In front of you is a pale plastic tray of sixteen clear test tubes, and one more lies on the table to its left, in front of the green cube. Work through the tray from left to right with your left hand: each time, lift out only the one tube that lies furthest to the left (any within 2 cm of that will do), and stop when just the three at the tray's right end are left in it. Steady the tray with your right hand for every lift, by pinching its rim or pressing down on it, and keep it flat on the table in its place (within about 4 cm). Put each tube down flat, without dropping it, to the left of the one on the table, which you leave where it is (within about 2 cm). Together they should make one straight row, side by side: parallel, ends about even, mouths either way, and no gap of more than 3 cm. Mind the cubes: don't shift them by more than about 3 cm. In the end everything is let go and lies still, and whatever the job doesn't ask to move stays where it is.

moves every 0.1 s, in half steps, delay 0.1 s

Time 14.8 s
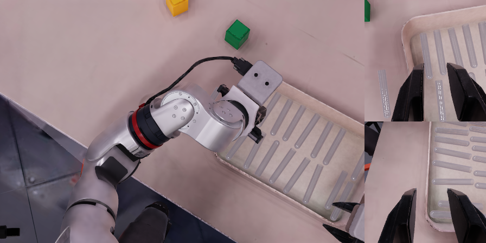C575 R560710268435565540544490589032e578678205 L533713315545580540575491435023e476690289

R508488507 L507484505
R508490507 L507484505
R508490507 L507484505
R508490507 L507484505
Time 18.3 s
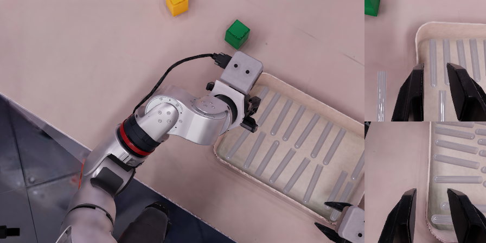C575 R558717269436564543545486588032e577682205 L531715319551575542581475446023e473696285

R496508497 L498508497
R495508496 L495508498
R495508496 L496508497
R496508497 L496508497
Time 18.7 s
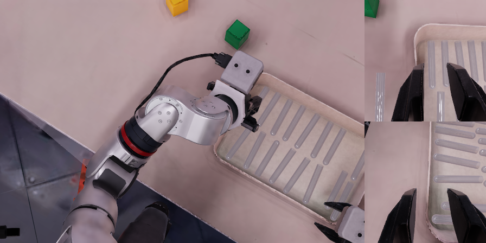C575 R558718269436564543545487588032e577682205 L531715319552574543581475446023e475697284

R496508497 L496508497
R496508497 L498508497
R496508497 L496510497
R496508497 L498508497
R498506497 L498508497
R499504498 L498508497
L498508497
L498506497
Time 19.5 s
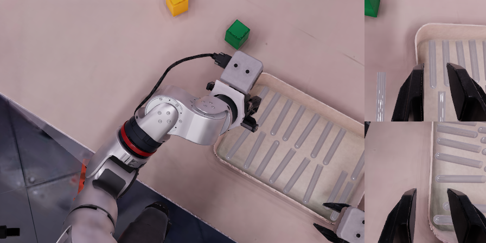C575 R558719269436564542545487588032e577683205 L531715319551574543581475447023e474697284

L500506496
L498506497
L498506497
L498506497
L498506497
L498506497
L498506497
R500502500498502501494 L499506498
R500502500500502500494 L499506498
R500502500500502500488 L500506496
R500500500500500500488 L500506496
R498498501500498500488 L498504497
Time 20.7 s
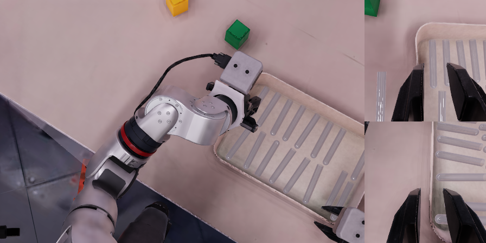C575 R558719269436564542546488588021e576683205 L531715319551574543581475447023e474697284

R498498501500498500490 L500504496
R498498501500498500492 L501504497
R501496502502500499494 L499506498
R501496502502500499495 L501506497
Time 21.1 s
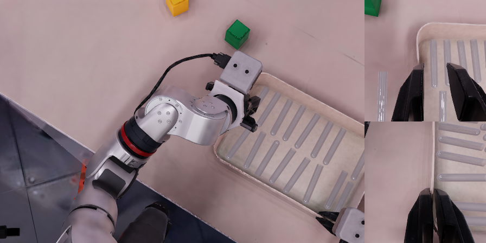C575 R558719268436564542545488588005e576683205 L531715319551575543581475447023e474697284

R501496502 L500504496
R501496502 L500504496
R501496502 L500504496
R501496502502500499504 L499506498
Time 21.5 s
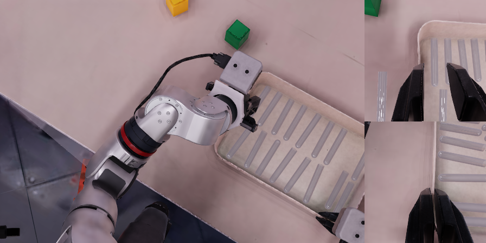C575 R558719268436564542545488588004e576683205 L531715319551575543581475447023e474697284

R501496502 L501504497
R501496502 L501504497
R501496502 L500506496
L499506498
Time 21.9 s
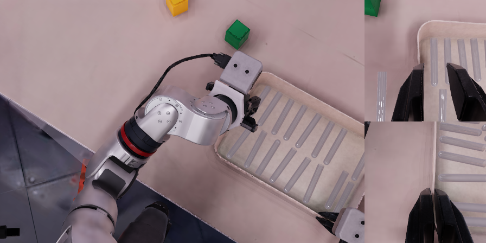C575 R558719268436564542545488588004e576683205 L531715319551574543581475447023e474697284

L503524494
L509538491498504501500
L510546490
L507536492
L501538493
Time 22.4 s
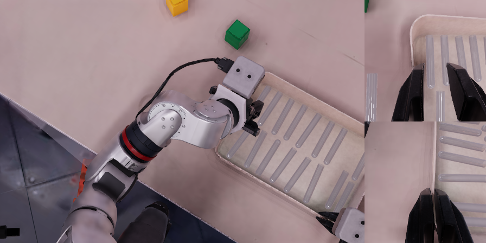C575 R558719268436564542545488588004e576683205 L533718318554573541579473445023e474698283

L495536496
L494538497499498507500
L491538496499498507500
L489540497499498507500
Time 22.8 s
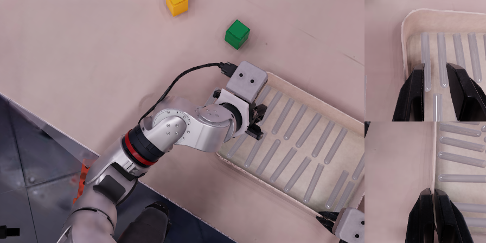C575 R558719269436564542545487588004e576683205 L535721317556572541578472444022e474699282

L485542497499498510500
L483542498500498512500
L482534501499496510500
L482530501499496510500
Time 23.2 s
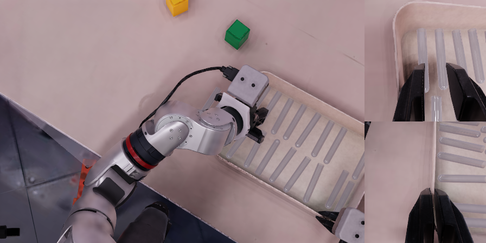C575 R558719269436564542545487588004e576683205 L536723316557572541577471443022e474700281

L481530499497496511500
L481528499498496513500
L481528499498496513500
L480528497498498513500
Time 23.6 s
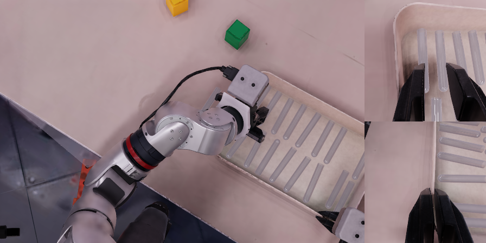C575 R558719269436564542545487588004e576683205 L536723317557571542578471444022e474700281

L480528497497498511500
L480528497497498511500
L480528497497498511500
L480528497497498511500
L480528497497498511500
L480528497497498511500
L480528497497498511500
L490508499500498509496
L500490500501500506500
L500490500504498516500
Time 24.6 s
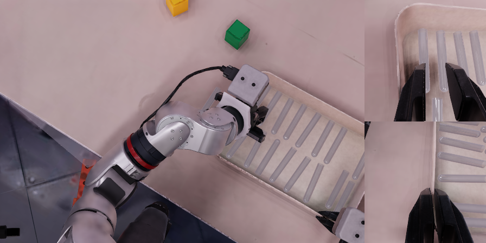C575 R558719269436564542545487588004e577683205 L536723317555572542578473444019e475700281

L501490502507498521500
L501498502510498531500
L502504499510498538500
L503506501511498540500
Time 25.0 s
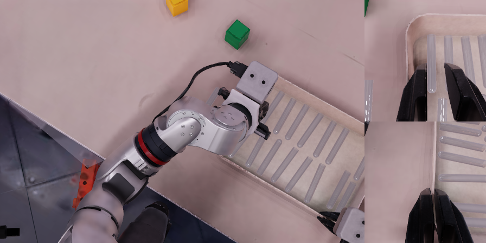C575 R558719269436565542546488588004e577683205 L536721319544576548583487445018e480697283

L501508502509498541500
L497508504512498542500
L499508503512498542500
L498506501507500528500
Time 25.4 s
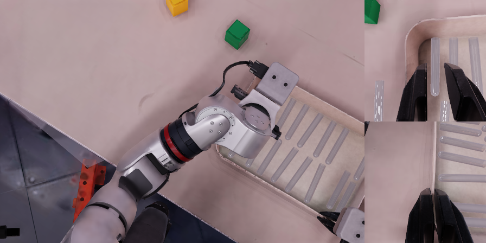C575 R558719269436565542546488588004e577683205 L536720320525580554584509447018e487693284

L497506499504500516500
L496504500501500506500
hold
L503502498
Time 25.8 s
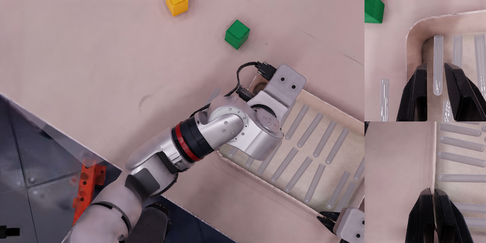C575 R558719269436565542546488588004e577683205 L536721320518581555584517448018e490691284

L503502498
L503500498
L503500498
L503500498
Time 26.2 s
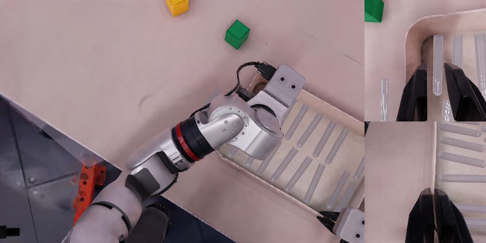C575 R558719269436564542545487588004e577683205 L536721320518582555584517448018e490691284

L503500498
L503500498
L503498498
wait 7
L504506500
L510512501
L506518503
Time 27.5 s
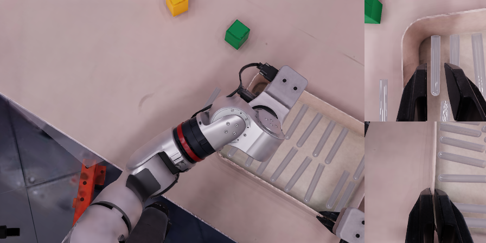C575 R558719269436564542545487588004e577683205 L537721320518581555583518447018e491691284

L500520504
L497520504
L493516504
L492516502
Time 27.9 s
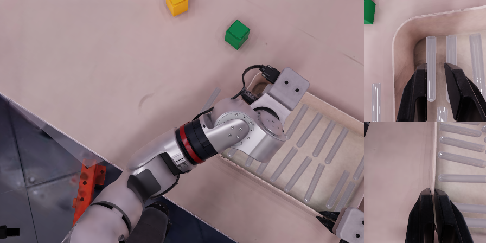C575 R558719269436564542545487588004e577683205 L538724320518581556583518447018e491691284

L490518503
L491520505
L493514504
L495510503
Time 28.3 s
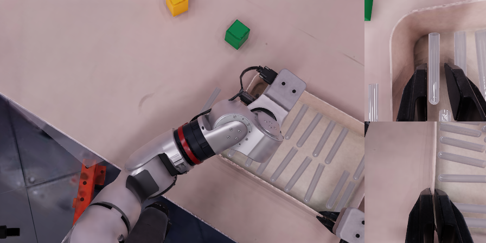C575 R558719269436564542545487588004e577683205 L537726321518581556583518447018e490692284

L494508501
L496506500
L494506501
L494506501
L494506501
L496506500
L496506500
L496506500
L496506500
L496506500
L496506500
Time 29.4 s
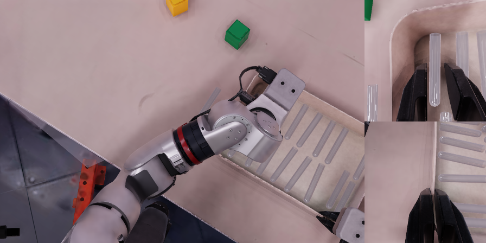C575 R558719269436564542545487588004e577683205 L537726321518581556583518447018e490692284

L496506500
L496504500501500502482
L496504500501500502482
L496504500501500502488
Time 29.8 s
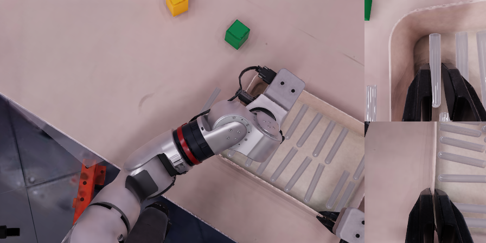C575 R558719269436564542545487588004e577683205 L537727321519581556583517447012e490692284

L496504500499500503488
L496504500499500503488
L500474496
L505442493
L511442491
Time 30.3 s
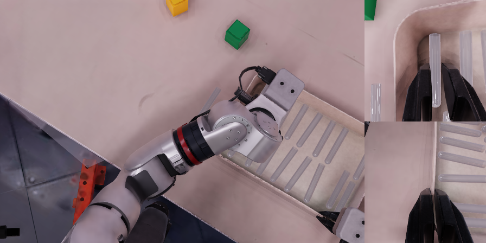C575 R558719269436564542545487588004e577683205 L536725321516581557583520448012e490692284

L515456494
L506466499502502495490
L505460502504502491490
L479458507502504483490
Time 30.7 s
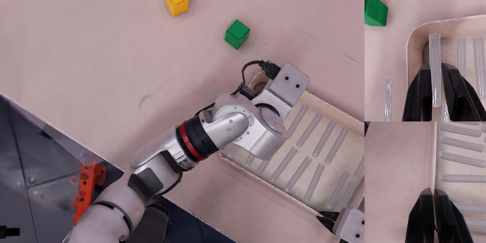C575 R558719269436564542545487588004e577683205 L536719321516581557583520448012e491690285

L450460514497504479490
L448468513495504478490
L451476507492506477490
L444488506491504475490
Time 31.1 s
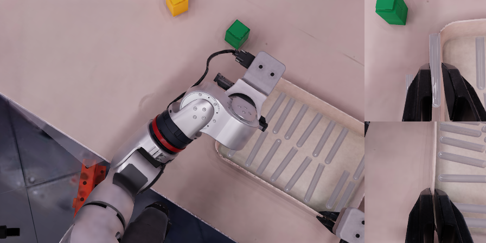C575 R558719269436564542545487588004e577683205 L528715323523580556585512448012e483692286

L444492506491502480490e416498513
L452496504491504480490e415492508
L459504500490504483490
L468512492488506482490
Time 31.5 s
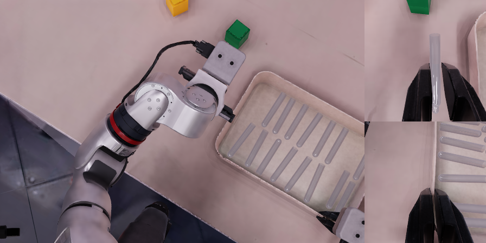C575 R558719269436564542545487588004e577683205 L516715325530580552585502448012e470693287

L470502499493502483490
L479496503497500490490
L486498503499500494490e476494497
L488504502497500495490e478494498
